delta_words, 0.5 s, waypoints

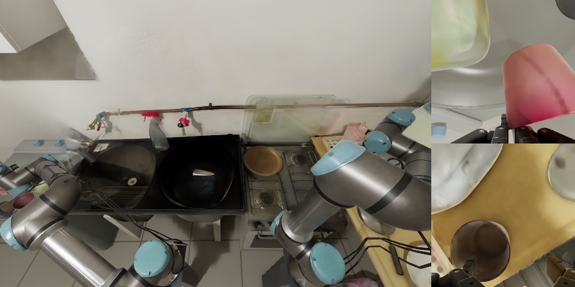R 710 751 534, 8 99 8, -56 11 -82, 87. L -1213 834 528, -68 66 32, -53 -15 -84, 9. Camera 970, -2 75 66, 100 2 0

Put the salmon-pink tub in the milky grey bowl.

R open 1 L right 5 down 33 tipnear 1 tipleft 1 close 9
